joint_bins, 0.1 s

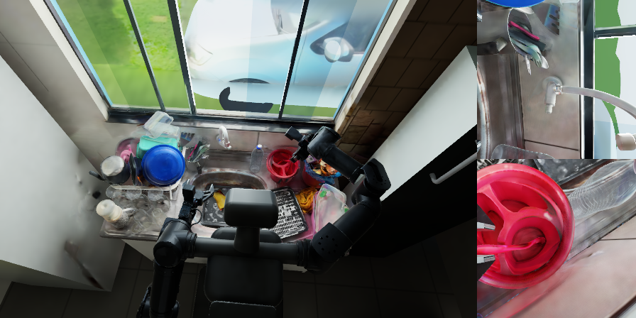R joints -82 -48 85 -91 -48 63 37, 539 -230 268, 18 28 -94, 85 -52 1, 27. L joints 43 9 5 -149 9 28 -5, 363 219 285, 96 -16 -24, -16 -99 1, 107. Camera -182 21 1385, 53 2 -85, 7 -100 1

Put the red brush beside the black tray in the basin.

128 128 129 129 129 127 129 62 128 128 128 128 128 128 128 255
